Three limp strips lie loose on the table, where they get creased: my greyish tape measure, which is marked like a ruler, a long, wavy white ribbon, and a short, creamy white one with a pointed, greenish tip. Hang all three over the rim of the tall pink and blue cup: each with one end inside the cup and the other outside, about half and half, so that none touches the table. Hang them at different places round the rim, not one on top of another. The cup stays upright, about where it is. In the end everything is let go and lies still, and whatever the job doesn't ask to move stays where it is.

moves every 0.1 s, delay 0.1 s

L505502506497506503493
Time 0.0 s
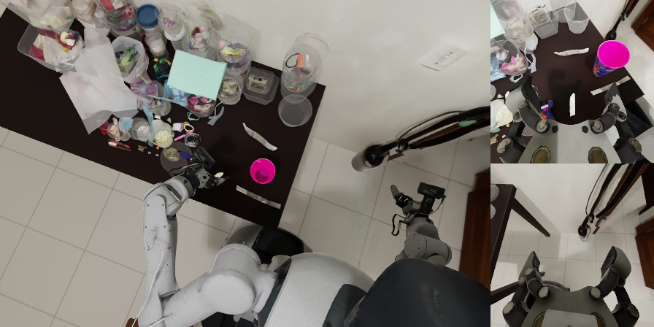C580 R649741266522559578596501472121e609736150 L474734289561555557569498428121e438697178

L511503511495512506493
L514504515494515509488
L515505515494516509492e465468551
L515505516494516510488e469464555
L513507514494516511492
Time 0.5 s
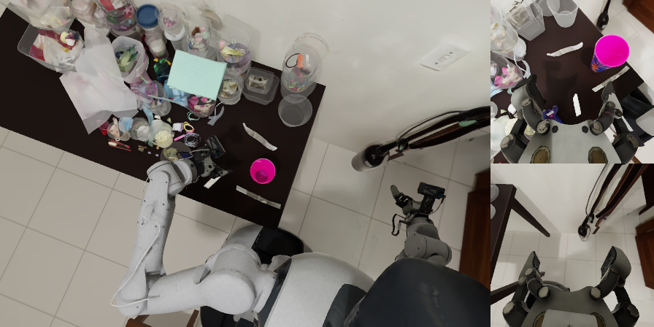C580 R649741266522559578596501472121e609736150 L481735296564568535549499413106e427687197

L513508515495516511487
L514507516496516510491
L514508516496516511487e497464558
L514508516497516511491e502459559
L514511515498516512488
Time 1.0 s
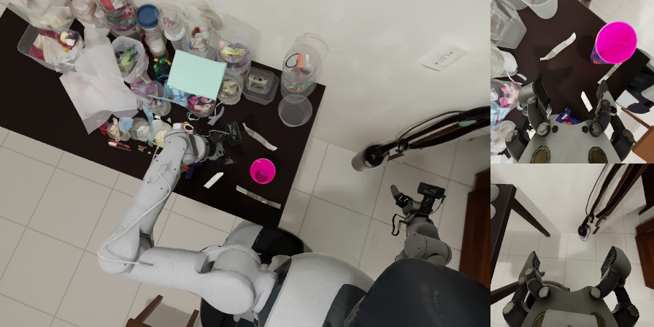C580 R649741266522559578596501472121e609736150 L489739305556582511520500402086e425669228

L512514515498516512492
L513515516499516512487
L512516517499516513491
L512519515500516513487
L512521516501516512491
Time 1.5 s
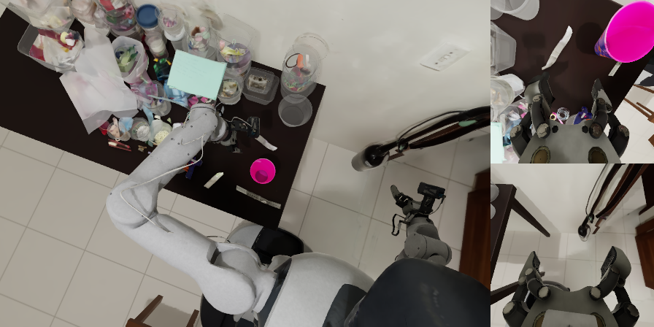C580 R649741266522559578596501472121e609736150 L496745313541591498495501400071e436652253

L513524516501516512486
L514526517502516512490
L514528516502516511486e550497535
L515529517503516511491e552500531
L513529518504516512487
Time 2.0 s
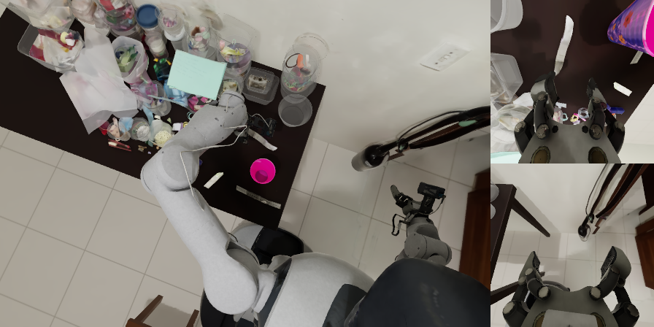C580 R649741266522559578596501472121e609736150 L504758322521598494467501406051e458648271

L514528517504516511491
L509517509503509506494
L507517507503507504492e529503508
L505520508503508505493e533504509
L505520506503509506495
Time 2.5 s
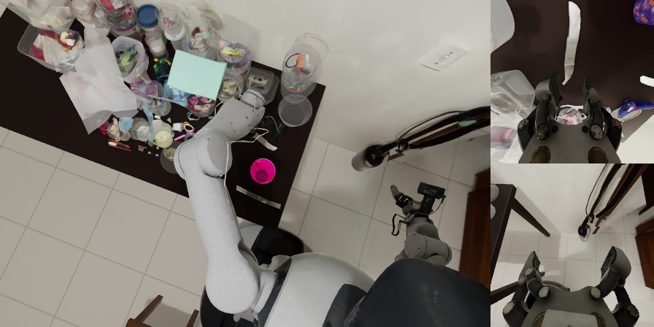C580 R649741266522559578596501472121e609736150 L509768328508600498449502414038e475652278

L503516505502507505500
L501514502501505503500
L501512501501503502500
L500511499501502501500e517501502
L500509500501502501500e518499502
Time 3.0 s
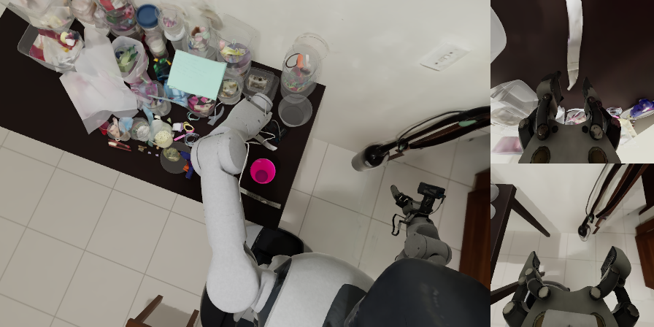C580 R649741266522559578596501472121e609736150 L510775329504600500442503418037e483655280

L497506501500503503500
L499505502
L500507500501502501500
L499507499
L499506499
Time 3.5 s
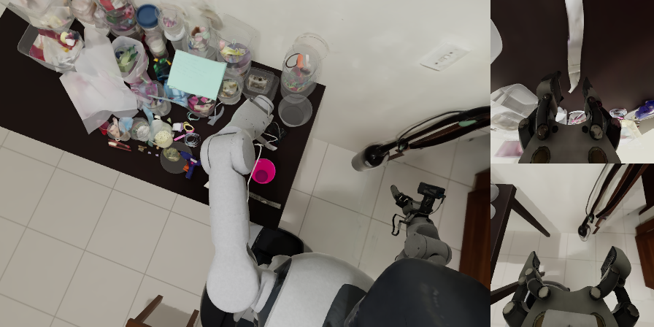C580 R649741266522559578596501472121e609736150 L510777330502600502440502420037e488656280

L499504499e509500500
Le509498500
hold
hold
hold
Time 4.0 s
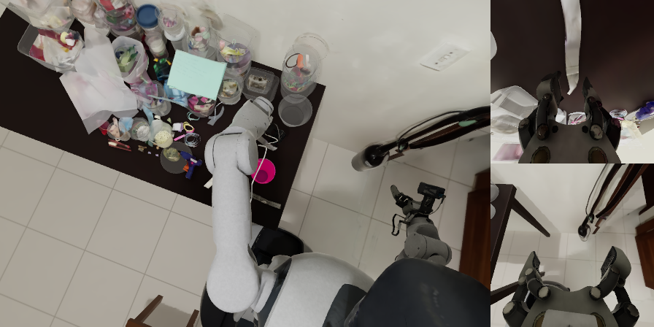C580 R649741266522559578596501472121e609736150 L509779329501600501439502420037e490656280

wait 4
L501502499
L500504499
L500506499
L499507499
L500507498
L501507498e509503500
